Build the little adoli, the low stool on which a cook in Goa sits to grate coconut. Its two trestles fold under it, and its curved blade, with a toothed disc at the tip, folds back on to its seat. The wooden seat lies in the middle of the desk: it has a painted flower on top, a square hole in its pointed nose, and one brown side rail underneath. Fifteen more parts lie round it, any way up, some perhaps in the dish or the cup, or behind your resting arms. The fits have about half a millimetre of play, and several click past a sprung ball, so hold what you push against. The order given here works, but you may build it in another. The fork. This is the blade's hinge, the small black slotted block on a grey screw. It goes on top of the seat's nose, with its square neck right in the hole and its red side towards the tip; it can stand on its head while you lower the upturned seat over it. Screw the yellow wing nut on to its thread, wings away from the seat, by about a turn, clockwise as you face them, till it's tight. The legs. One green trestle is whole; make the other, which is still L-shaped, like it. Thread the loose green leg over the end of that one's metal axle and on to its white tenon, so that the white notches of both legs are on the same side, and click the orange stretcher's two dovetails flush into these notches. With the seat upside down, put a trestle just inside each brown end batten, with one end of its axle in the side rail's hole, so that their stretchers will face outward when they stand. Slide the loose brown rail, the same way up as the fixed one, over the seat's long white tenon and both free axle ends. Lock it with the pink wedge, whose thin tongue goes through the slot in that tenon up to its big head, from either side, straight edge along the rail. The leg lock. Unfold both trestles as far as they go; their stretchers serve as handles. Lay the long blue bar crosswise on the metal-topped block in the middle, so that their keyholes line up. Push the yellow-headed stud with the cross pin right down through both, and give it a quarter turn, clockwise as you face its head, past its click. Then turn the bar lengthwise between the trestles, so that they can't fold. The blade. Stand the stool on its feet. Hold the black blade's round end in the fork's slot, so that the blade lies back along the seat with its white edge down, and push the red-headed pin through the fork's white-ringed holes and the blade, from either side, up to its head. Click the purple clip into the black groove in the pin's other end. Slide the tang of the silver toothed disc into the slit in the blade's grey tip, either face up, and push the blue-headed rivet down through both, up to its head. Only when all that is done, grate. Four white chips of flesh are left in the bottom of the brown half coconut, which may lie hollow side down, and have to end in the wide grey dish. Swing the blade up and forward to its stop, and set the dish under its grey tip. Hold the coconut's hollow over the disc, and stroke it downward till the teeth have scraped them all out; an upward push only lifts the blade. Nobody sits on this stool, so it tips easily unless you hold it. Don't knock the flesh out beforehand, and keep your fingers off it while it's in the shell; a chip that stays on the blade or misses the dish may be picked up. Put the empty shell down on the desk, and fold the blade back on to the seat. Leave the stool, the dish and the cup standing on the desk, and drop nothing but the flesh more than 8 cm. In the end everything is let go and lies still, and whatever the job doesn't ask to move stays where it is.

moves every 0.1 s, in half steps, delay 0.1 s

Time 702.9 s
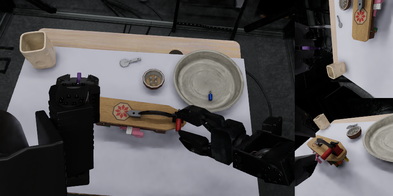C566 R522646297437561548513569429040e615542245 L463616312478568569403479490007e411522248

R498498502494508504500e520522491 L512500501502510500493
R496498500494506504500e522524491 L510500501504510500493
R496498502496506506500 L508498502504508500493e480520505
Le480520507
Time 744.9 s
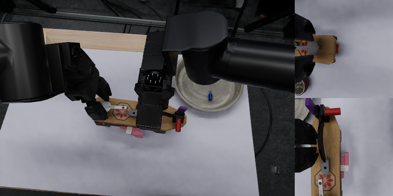C566 R506658313500600499401500513006e580571279 L473656311524597497507501600032e403551267

L499502490
L498502492500502500490
L500500496
L500502500
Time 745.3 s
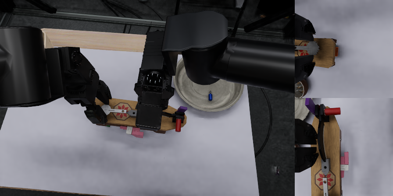C566 R506658313500600499401500514006e580571279 L472657309524597496508502600032e403551267

L502504500
L502506500
L502506500
Re506512500 L504506500
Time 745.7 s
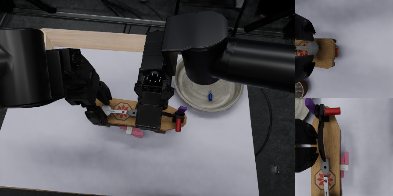C566 R506658313500600499401500513006e580572279 L473658309524597496508502600032e403552267

Re506512500 L504506500
L504506500
L502508500
L502508500
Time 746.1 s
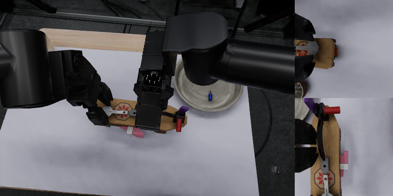C566 R506658313500600499401500513006e581573279 L473659309524597496508502600032e403552268

L502508502
L502506502
hold
hold
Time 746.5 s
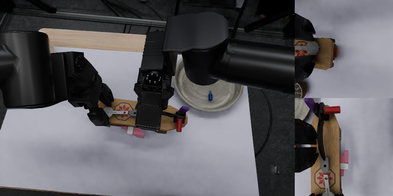C566 R506658313500600499401500513006e581573279 L474660309524597496508502600032e404553268

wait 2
R500506500
R500512500
R498516500
R498514500
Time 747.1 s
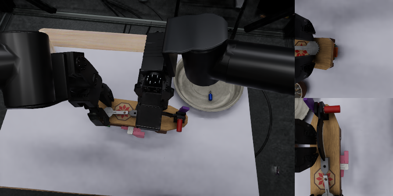C566 R506659313500600499401500513006e581574279 L474661309524597496508502600032e404553269

R498510498
R498508500
R498508500
R500510498
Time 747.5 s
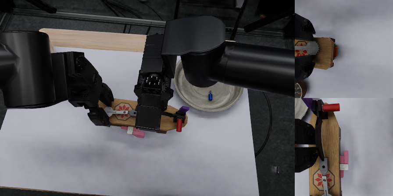C566 R506661313500600499401500514006e580574279 L474661309524597497508502600032e404553269

R500510498e504514500
R502510498e504514500
R502510498
R504510498
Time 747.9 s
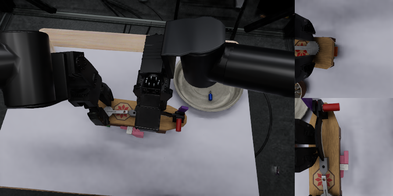C566 R505661313499600500401499513006e580576279 L473661309524597497508501600032e404553269

R504510498
R504510498
R504510498
R504510498
R504510498 L498500498500502504490
R504510498 L494500500502502506490
R504510498 L490500499502500506490
R504510498 L490502499502500506490
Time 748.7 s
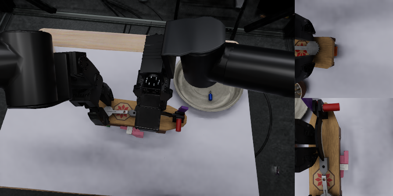C566 R505661313499600500401499513006e580576279 L473660310522598497509501600032e406552269

R504510498 L492502500503500518490
R504510498 L494502500506500530490
R504510498 L504496502505502518490
R504510498 L504496504
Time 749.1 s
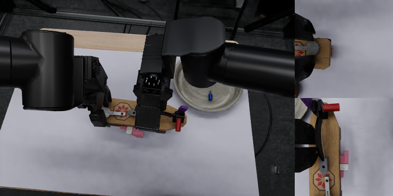C566 R505661313499600500401499513006e580576279 L472661309508600500509499600032e412549273

R504510498 L498498504
R504510498
R504510498
R504510498
R504510498
R504510498
R504510498
R504510498 L504500504
R504510498 L506500502
R504510498 L510500501
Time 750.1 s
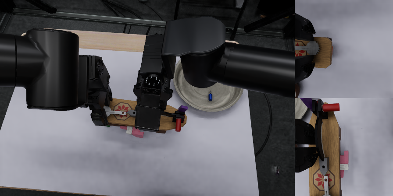C566 R505661314499600500401499513006e580576279 L472661310507600500509499600032e414548273

R504510498 L510500501
R504510496 L508500500
R504510496 L508502500
R504510498 L510502501500500498490
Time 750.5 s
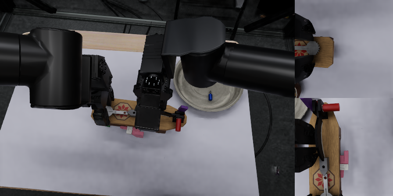C566 R505661314499600500401499513006e581576279 L473661310507600500509499600032e415549274

R504510498 L510500501
R504510498 L510500501
R504510496 L508500500
R504510496 L506500500
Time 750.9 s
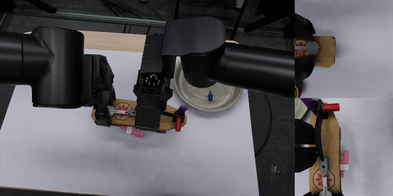C566 R505661314499600500401499513006e581576279 L474661310508600500509499600032e415549274

R504510498 L504500500
R504510498 L504500498
R504510498 L504500498
R504510496 L504502498
R504510496 L504502498
R504510498 L504500498
R504510498 L504500500
R504510498 L504500500
R504510496 L504500498
R504510496 L504500498
R504510496 L504500498
R504510498 L504500498
R504510498 L504500498
R504510498 L504500498
R504510496
R504510496
R504510496
R504510498
R504510498
R504510498 L502500498502502498490
R504510496 L502500496
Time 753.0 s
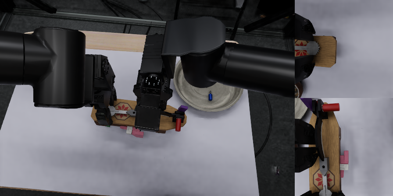C566 R505661314499600500401499513006e580576279 L475661310509600501510498600032e416549274

R504510496
R504510496
R504510498
R504510498
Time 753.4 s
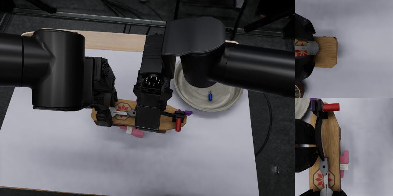C566 R505661314499600500401499513006e580576279 L476661309509600501510498599032e415549274

R504510498
R504510496
R504510496
R504510496
R504510498 L500500502
R504510498 L502500502
R504510496
R504510496
R504510496
R504510498
R504510498
R504510496
R504510496
R504510496
R504510498
R504510498 L502500500
R504510496 L504500500
R504510496 L504500500
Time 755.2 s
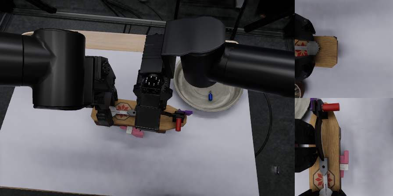C566 R505661314499600500401499513006e580576279 L476661310509600501510498599032e416549274

R504510496 L506500500
R504510498 L506500500
R504510498 L506500500
R504510496 L506500500
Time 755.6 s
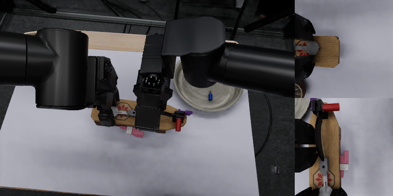C566 R505661314499600500401499513006e580576279 L477661310509600501510498599032e416549275

R504510496 L508500500
R504510496 L508498500
R504510498 L506498500
R504510498 L504500500
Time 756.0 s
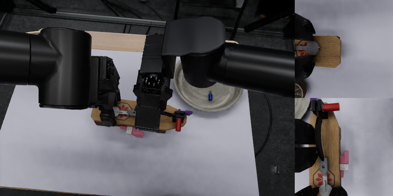C566 R505661314499600500401499513006e580576279 L478661310509600501510498600032e417549275

R504510496
R504510496
R504510498
R504510498
R504510496
R504510496
R504510496 L506498498
R504510498 L508498498
R504510498 L510498499
R504510498 L508498498
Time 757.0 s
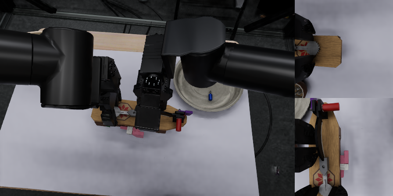C566 R505661314499600500401499513006e581576279 L479661310509600501510498600032e418549276

R502510498 L500500500
R502510498
R502510498
R502510496
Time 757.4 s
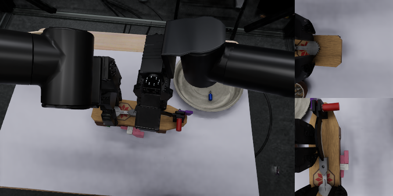C566 R505661314499600500401500513006e580576279 L479661310509600501510498599032e418549276

R502510496
R502510498
R502510498
R504510498
R502510498 L504500498
R502510498 L508500498
R502510498 L508500498
R502510496 L500500500
R502510498
